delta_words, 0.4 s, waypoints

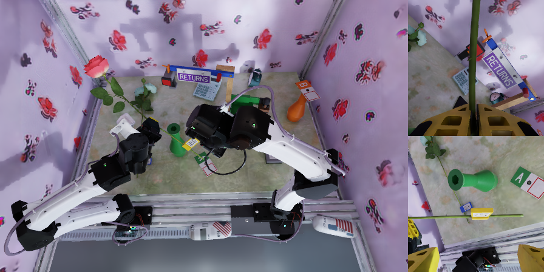R -19 597 345, -38 81 44, 77 54 -33, 65. L -193 620 429, 7 18 98, 66 -75 9, 4. Camera 942, -2 86 51, 100 2 0

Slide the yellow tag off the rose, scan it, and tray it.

R left 8 down 18 near 1 tipaway 1 cw 5 tipright 1 close 1 L close 4
